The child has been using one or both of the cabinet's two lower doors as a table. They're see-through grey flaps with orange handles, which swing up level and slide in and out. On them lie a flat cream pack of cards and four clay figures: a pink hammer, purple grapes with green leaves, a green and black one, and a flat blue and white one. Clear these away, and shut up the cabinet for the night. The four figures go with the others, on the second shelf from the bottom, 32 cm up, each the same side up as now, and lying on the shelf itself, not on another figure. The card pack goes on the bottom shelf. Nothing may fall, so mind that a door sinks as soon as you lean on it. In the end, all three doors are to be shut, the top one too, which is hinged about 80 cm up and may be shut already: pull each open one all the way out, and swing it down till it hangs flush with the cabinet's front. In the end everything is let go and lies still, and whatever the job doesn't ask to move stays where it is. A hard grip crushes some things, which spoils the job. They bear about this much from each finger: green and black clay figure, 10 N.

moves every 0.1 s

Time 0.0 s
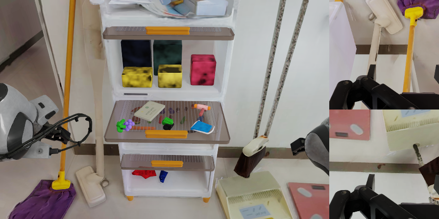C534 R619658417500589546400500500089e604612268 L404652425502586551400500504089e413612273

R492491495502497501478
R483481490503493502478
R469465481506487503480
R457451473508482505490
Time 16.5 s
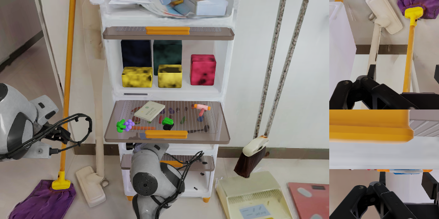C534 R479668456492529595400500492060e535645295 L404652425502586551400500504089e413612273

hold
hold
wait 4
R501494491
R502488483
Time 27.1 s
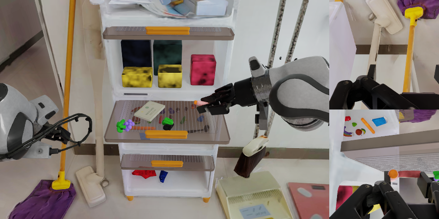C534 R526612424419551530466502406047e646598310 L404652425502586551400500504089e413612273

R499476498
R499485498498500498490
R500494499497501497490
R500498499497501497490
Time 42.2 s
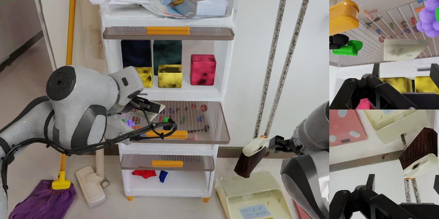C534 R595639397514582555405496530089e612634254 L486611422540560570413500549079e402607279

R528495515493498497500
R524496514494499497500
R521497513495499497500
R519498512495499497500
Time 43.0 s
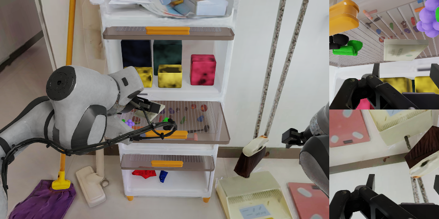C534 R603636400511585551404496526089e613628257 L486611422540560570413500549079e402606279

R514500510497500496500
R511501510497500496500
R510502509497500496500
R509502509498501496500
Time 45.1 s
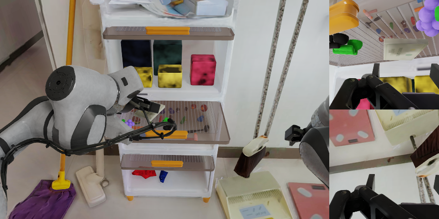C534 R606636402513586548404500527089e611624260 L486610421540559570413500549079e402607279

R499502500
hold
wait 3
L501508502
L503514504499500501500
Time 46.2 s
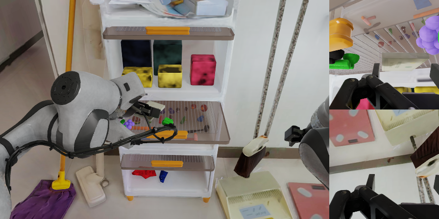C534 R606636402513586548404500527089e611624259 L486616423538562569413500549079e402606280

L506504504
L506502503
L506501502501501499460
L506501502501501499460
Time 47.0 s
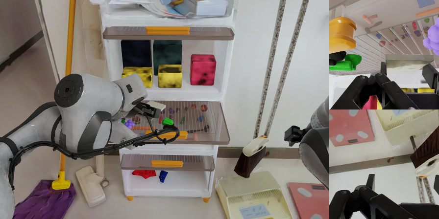C534 R606636402513586548404500526089e611624259 L487617423539561569413500550059e402605281

L499501500500500500460
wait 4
L499491500
L499481500
L499473500
L499466500
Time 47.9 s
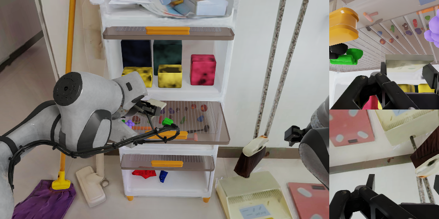C534 R606636402513586548404500527089e611624259 L488615423540560570413500550059e402605281

L498472501
L497481502
L496488503
L496492503498499502490
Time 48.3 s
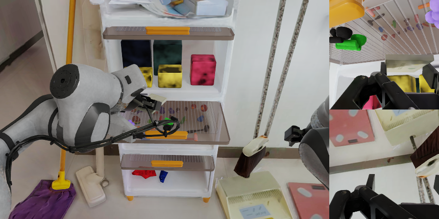C534 R606636402513586548404500527089e611624259 L488610423541559570414501550059e402605281

L495493503
L495492503
L496493503
L497495502
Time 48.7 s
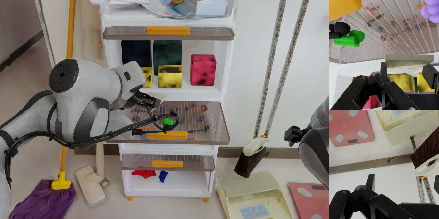C534 R606636402513586548404500527089e611624259 L488608423540560569413501550059e403604282

L498498501
hold
hold
hold
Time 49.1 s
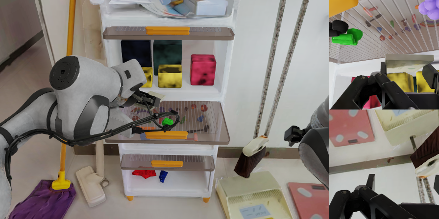C534 R606636402513587548404500527089e611624260 L487608424539561569413500550059e404604282

hold
hold
L503501486
L506500473501499500490
L509500459501498499490
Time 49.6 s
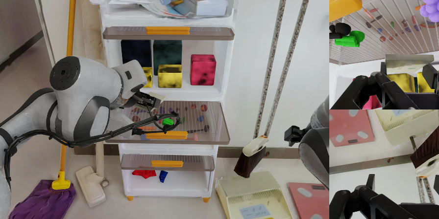C534 R606636402513587548404500527089e611624260 L487608423539561569413499550059e403604281

L511499448502497499490
L510501443502497498490
L505503455502497498490
L504505457502497498490
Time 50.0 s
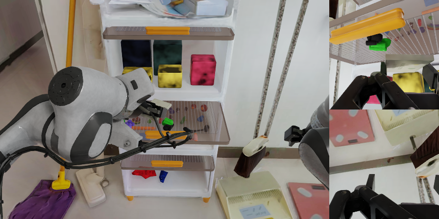C534 R606636402513586548404500527089e611624260 L492606409538561570413498549059e402612274

L504507457501497498490
L507508452501497498490
L505507460501497497490
L505507458501497497490
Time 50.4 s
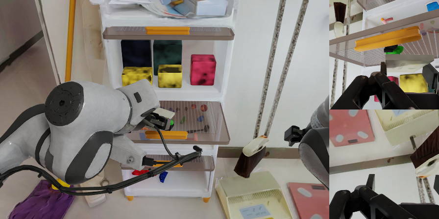C534 R606636402513586548404500527089e611624260 L494606396536560571412498547059e400620268

L505507457501497497490
L508507452501497497490
L507506460501498497490
L507505458501498497490
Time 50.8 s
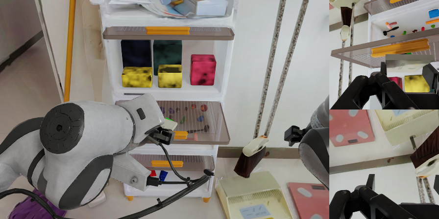C534 R606636402513586548404500527089e611624260 L496607384535559573411497545059e397627264

L508504456500497497490
L510504455500498497490
L511507457500498497490
L510510460500498496490
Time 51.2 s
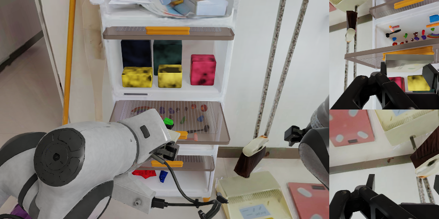C534 R606636402513586548404500527089e611624260 L497607373533558574410497543059e395633262

L508520470500499496490
L507528479499499496490
L505535490499500497490e483518498
L502540499499500497490e480515500
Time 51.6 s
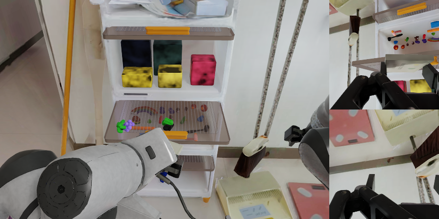C534 R606636402513586548404500527089e611624260 L499612367532558575409496542059e394638260

L501535509499501496490
L502527518500501496490
L502518525500501496490
L503511528501500496490
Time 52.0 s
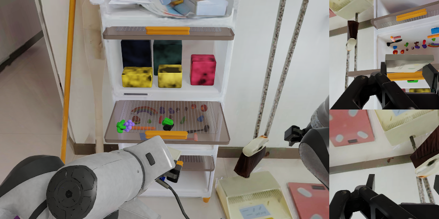C534 R606636402513586548404500527089e611624260 L498619371532558575409497541059e391638261

L504507532500501496490
L504504535500501497490e507478507
L504503544e511471510
L504503550
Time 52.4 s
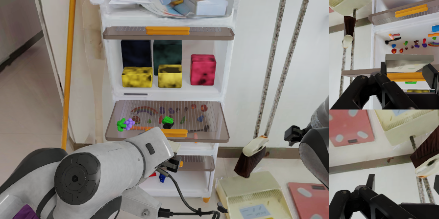C534 R606636402513586548404500527089e611624260 L499620380533558575409499541059e394633262

L504503543
L504503543
L504503539
L503502536
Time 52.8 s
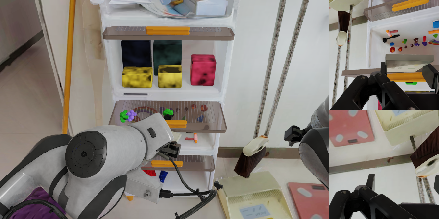C534 R606636402513586548404500527089e611624260 L499620389533558574409500541059e397627264

L503502533
L502502524
L502502521
L502501518
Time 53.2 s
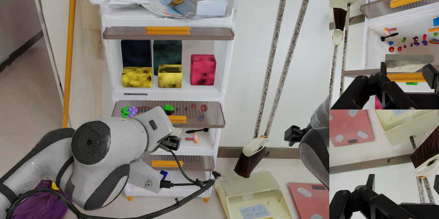C534 R606636402513586548404500527089e611624260 L500621396533559574409500541059e400622267

L502500518
L502499518
L502499519
L502499519
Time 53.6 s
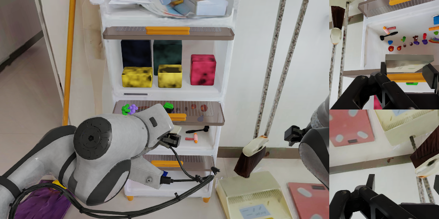C534 R606636402513587548404500527089e611624260 L500621399534559574409500542059e401620268

L502499518
L502499515
L502499511
L501498509
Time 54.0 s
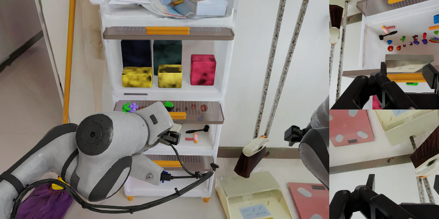C534 R606636402513586548404500527089e611624260 L500621401534559574409500542059e402618269

L501498508
L501497507
L501497507
L501498507
L501498505
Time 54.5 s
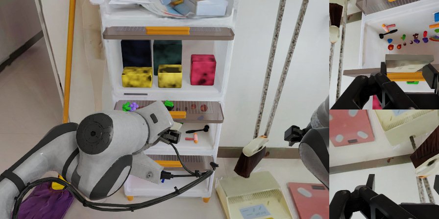C534 R606636402513586548404500527089e611624260 L500621402534558574409500542059e403617269

L500499503
hold
hold
hold
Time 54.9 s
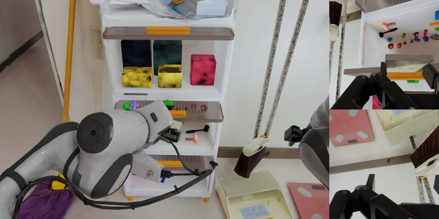C534 R606636402513586548404500527089e611624260 L500620403534557574409500542059e403617270

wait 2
L499502489
L499504479
L499512473
L498522468
L498537472499498500490
